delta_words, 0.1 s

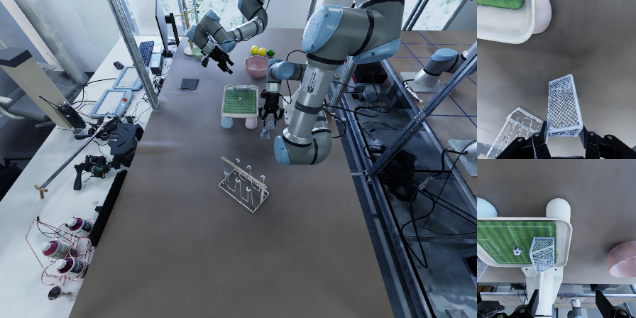R -42 779 1245, 70 71 -4, 6 0 100, 88. L 160 856 838, -7 81 -59, 99 14 7, 55. Camera 1004, -1 81 58, 100 1 0

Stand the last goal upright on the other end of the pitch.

R right 0 tipaway 0 L left 14 up 44 away 23 tipaway 10 ccw 10 tipleft 9 close 41
